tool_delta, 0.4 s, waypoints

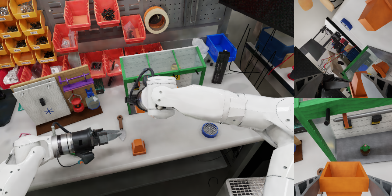R -44 596 541, -24 73 64, 97 19 15, 55. L -132 627 424, 92 16 35, -36 68 64, 47. Camera 774, -3 73 69, 100 3 0

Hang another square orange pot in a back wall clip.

R538596605495549483459 L524517522498531542501
